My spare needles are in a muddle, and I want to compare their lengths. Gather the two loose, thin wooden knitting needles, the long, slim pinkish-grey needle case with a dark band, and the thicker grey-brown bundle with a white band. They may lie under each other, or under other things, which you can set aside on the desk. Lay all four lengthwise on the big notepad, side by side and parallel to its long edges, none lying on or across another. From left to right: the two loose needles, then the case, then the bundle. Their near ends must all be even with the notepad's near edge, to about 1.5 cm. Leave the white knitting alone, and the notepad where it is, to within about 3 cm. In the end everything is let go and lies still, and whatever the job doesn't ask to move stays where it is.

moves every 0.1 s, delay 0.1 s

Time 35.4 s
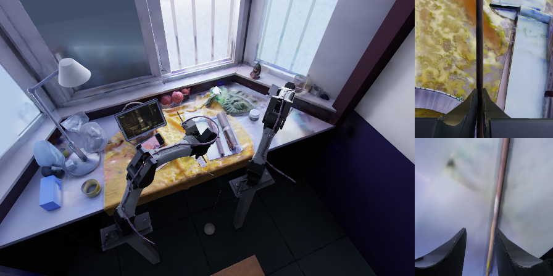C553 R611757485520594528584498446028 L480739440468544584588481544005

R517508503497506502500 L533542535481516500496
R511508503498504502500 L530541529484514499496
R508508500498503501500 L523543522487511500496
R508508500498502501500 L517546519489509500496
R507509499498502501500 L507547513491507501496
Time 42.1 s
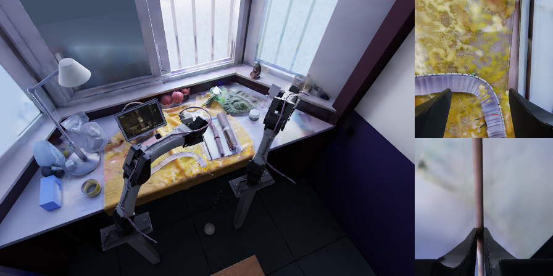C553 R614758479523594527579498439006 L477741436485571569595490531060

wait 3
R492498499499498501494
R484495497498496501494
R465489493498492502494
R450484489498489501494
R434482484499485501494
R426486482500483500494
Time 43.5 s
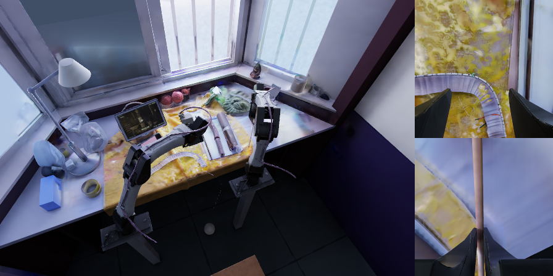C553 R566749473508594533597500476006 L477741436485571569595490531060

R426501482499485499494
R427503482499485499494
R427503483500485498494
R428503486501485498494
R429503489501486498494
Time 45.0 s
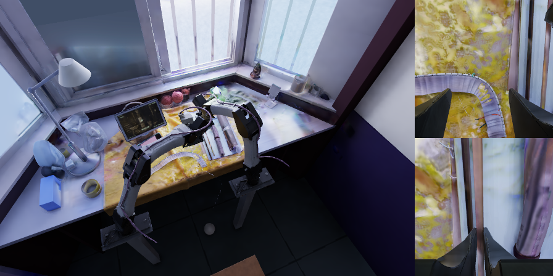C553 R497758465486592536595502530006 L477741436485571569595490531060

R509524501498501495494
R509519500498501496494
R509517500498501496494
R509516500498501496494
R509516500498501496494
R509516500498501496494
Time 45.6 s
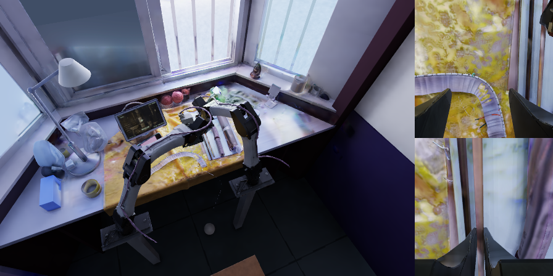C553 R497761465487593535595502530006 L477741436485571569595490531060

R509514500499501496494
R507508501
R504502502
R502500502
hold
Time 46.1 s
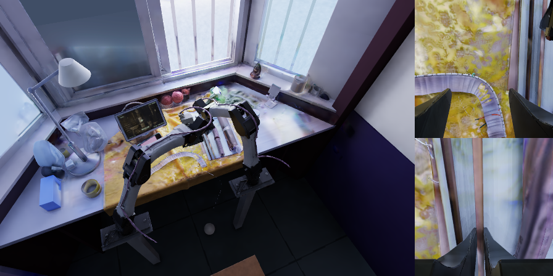C553 R499765465491594534596499529006 L477741436485571569595490531060

hold
hold
hold
R500500499499499500514
R500500499499500500512
R498492501501500502509
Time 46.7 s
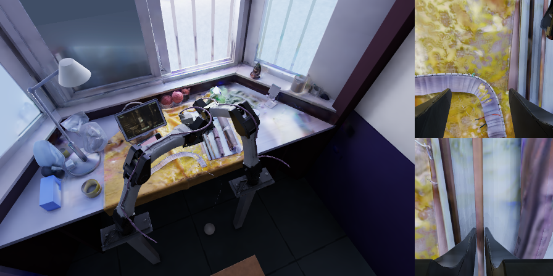C553 R499765465491593535596498529013 L477741436485571569595490531060

R496483503503500504500
R492464506507500507500
R487445510511500510500
R495427506511500509500
R502417502509500508500
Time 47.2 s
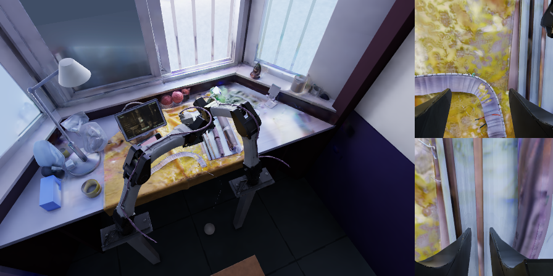C553 R499760465489592537596500529018 L477741436485571569595490531060

R522422491509500506500
R539431484509500505500
R552440474508499504500
R558451467506499502500
R557459464504497500523
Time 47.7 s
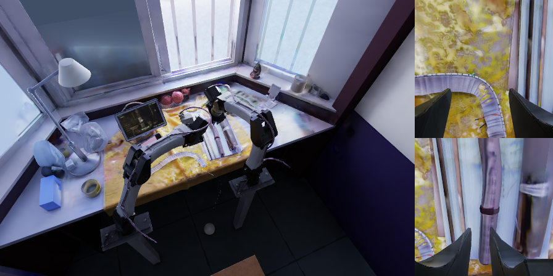C553 R514734459487589545596501527018 L477741436485571569595490531060

R555461464503497500523
R547465468503496501536
R540469472504495501523
R526477479503495502536
R516481484503495502524
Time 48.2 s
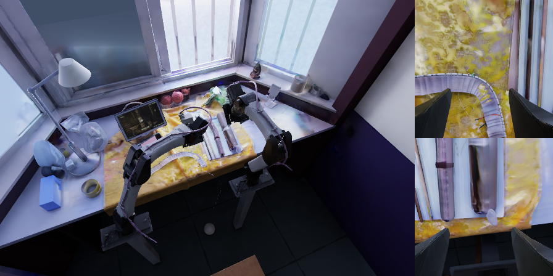C553 R537721447491588547597497524068 L477741436485571569595490531060

R505486490502495502513
R500488494502496503500
R497488496503497504500
R497488496503497504500
R496488496503498504500
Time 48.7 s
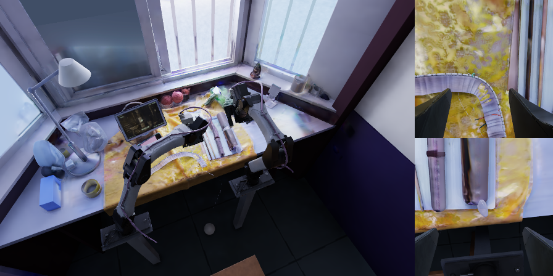C553 R541720445490588546596496527086 L477741436485571569595490531060

R496488496503498503500
R497489498503499503500
R497492499502499502500
R498496499
R499498500
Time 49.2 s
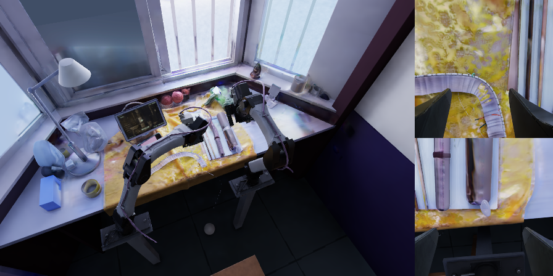C553 R540717444487587548596498528086 L477741436485571569595490531060

hold
hold
hold
hold
hold
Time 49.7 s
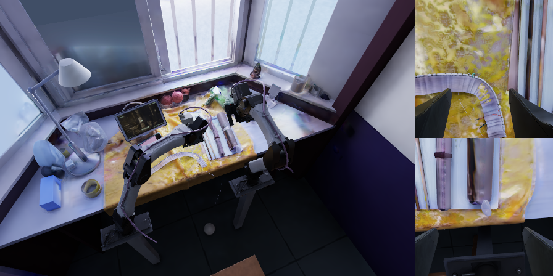C553 R540717444487586548596498529086 L477741436485571569595490531060

hold
hold
hold
hold
hold
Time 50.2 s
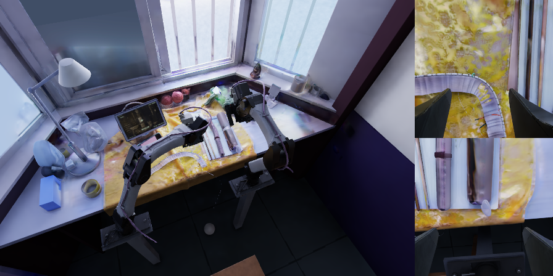C553 R540717444487586549596498529086 L477741436485571569595490531060

hold
hold
hold
hold
hold
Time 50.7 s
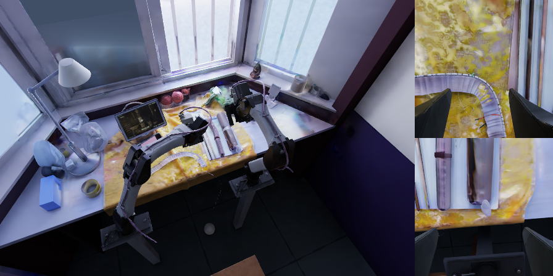C553 R540717444487586549596498529086 L477741436485571569595490531060

done
